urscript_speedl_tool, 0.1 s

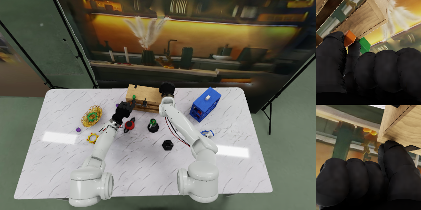R 44 1122 769, -46 76 46, -43 26 -86, 0, tips 14 -142 182, 12 -161 185, 10 -130 121, 20 -128 110, 29 -125 98. L -163 1149 668, 47 51 72, 22 -86 46, 13, tips -34 144 181, -34 178 181, -16 137 116, -2 136 108, 9 134 100. Camera 1298, 0 87 50, 100 0 0

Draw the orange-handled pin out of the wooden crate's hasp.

speedl(in_tool([-0.050, 0.003, -0.068, -0.11, 0.04, 0.04]), a=5) # right
rq_move(255) # right
set_thumb([0.000, 0.000, 0.000]) # right
set_index([0.000, 0.000, 0.000]) # right
set_middle([0.000, 0.000, 0.000]) # right
set_ring([0.000, 0.000, 0.000]) # right
set_little([0.000, 0.000, 0.000]) # right
speedl(in_tool([-0.026, 0.073, -0.074, 0.24, 0.10, -0.21]), a=5) # left
rq_move(255) # left
set_thumb([0.000, 0.000, 0.000]) # left
set_index([0.000, 0.000, 0.000]) # left
set_middle([0.000, 0.000, 0.000]) # left
set_ring([0.000, 0.000, 0.000]) # left
set_little([0.000, 0.000, 0.000]) # left
